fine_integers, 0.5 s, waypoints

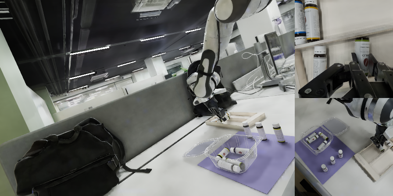R 645 -223 37, -11 -28 -95, -91 42 -2, 22. Camera 72 577 388, 86 -51 -6, -49 -79 -37
64506,-22335,3728,15464,-24309,2603,2207

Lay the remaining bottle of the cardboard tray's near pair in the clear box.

55613,-10561,11466,11098,-26926,1121,5
